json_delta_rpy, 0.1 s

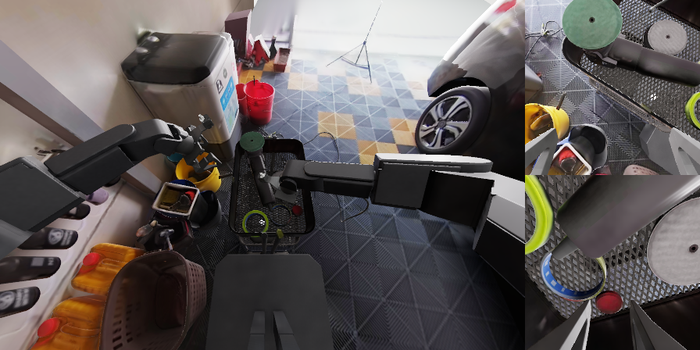R 454 -56 82, 0 1 -100, 93 -38 0, 35. L 557 199 213, 32 -47 -82, -84 -54 -1, 99. Base. Camera 218 25 656, 50 1 -87, 0 -100 -1

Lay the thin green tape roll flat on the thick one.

{"right": {"position": {"x": -2.2, "y": 0.8, "z": -5.4}, "grip": 0.27}, "left": {"grip": 1.00}}
